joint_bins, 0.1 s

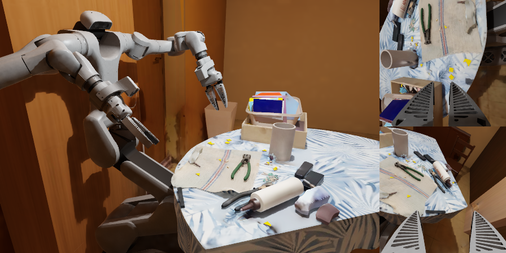R joints -139 -61 64 -166 113 -62 -56, 369 -271 191, 76 0 -65, 30 -89 34, 119. L joints 29 84 49 -152 6 61 -77, 466 246 183, 43 -5 -90, -90 8 -43, 37. Camera 729 -915 510, -32 88 -34, 94 34 0

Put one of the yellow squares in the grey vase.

128 128 128 128 128 128 128 252 110 119 152 142 124 121 128 81
